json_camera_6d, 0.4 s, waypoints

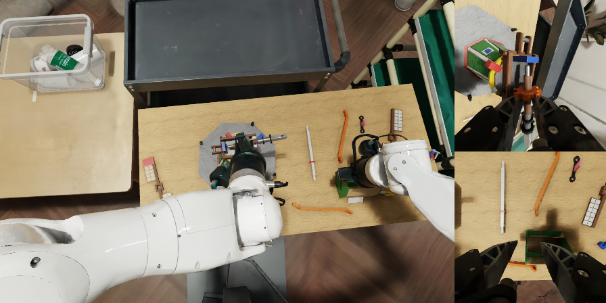R 359 74 769, 0 16 99, 100 -7 1, 39. L 54 -19 652, 7 -55 83, -25 -82 -52, 12. Camera 861, 0 -24 -97
{"right": {"position": [0.359, 0.074, 0.769], "rotation": [-0.074, -0.985, 0.157, 0.997, -0.073, 0.014], "gripper": 0.039}, "left": {"position": [0.054, -0.019, 0.652], "rotation": [-0.965, 0.175, 0.195, -0.253, -0.819, -0.515], "gripper": 0.012}}

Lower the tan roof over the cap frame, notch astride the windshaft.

{"right": {"position": [0.359, 0.074, 0.769], "rotation": [-0.074, -0.985, 0.157, 0.997, -0.073, 0.013], "gripper": 0.040}, "left": {"position": [0.048, -0.018, 0.652], "rotation": [-0.965, 0.177, 0.194, -0.253, -0.823, -0.508], "gripper": 0.000}}
